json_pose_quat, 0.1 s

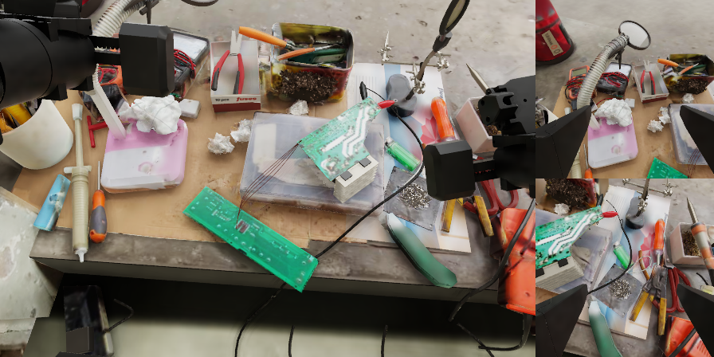R 321 -223 184, 58 7 -81, 24 -97 8, 86. L 354 226 296, 79 -1 -62, -3 -100 -2, 86. Camera 61 24 575, 46 4 -89, 8 -100 0
{"right": {"position": [0.321, -0.223, 0.184], "rotation": [0.003, 0.943, 0.126, 0.308], "gripper": 0.086}, "left": {"position": [0.354, 0.226, 0.296], "rotation": [0.005, -0.899, 0.016, -0.437], "gripper": 0.086}}

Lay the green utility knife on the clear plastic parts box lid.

{"right": {"position": [0.277, -0.208, 0.106], "rotation": [-0.026, 0.944, 0.246, 0.218]}}
